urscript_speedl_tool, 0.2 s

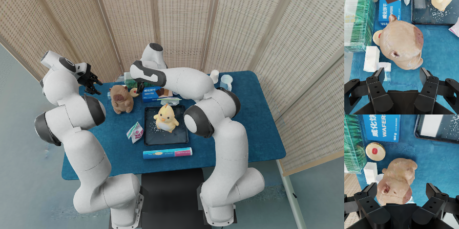R -232 928 689, -44 90 -4, 16 4 -99, 85. L -466 941 687, 49 87 4, 9 0 -100, 62. Camera 1150, -2 88 47, 100 2 0

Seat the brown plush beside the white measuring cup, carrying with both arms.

speedl(in_tool([-0.008, -0.035, 0.058, 0.01, -0.07, 0.15]), a=5) # right
rq_move(0) # right
speedl(in_tool([0.000, 0.000, 0.000, 0.00, 0.00, 0.00]), a=5) # left
rq_move(69) # left
